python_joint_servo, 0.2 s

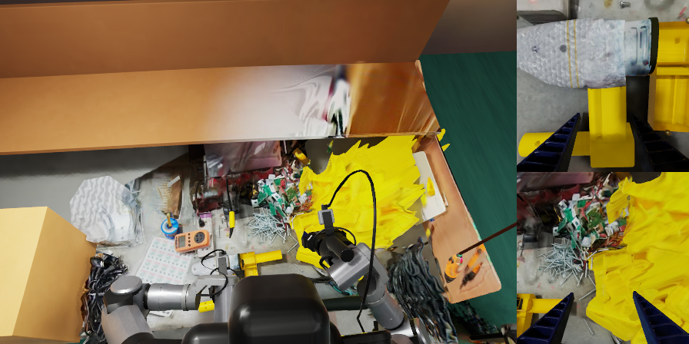R joints -14 -36 6 -143 -29 96 -58, 385 -205 185, 65 14 -74, 13 -99 -8, 74. L joints -46 40 -73 -128 27 97 -10, 252 95 27, 33 4 -94, 13 -99 0, 63. Camera 26 9 1241, 49 -3 -87, -6 -100 0
right.servo_j([-0.241, -0.622, 0.100, -2.495, -0.508, 1.668, -1.011])
right.gripper.move(0.074)
left.servo_j([-0.804, 0.692, -1.283, -2.239, 0.470, 1.700, -0.175])
left.gripper.move(0.063)

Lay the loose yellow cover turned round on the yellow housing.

right.gripper.move(0.073)
left.servo_j([-0.838, 0.687, -1.324, -2.204, 0.486, 1.661, -0.202])
left.gripper.move(0.030)
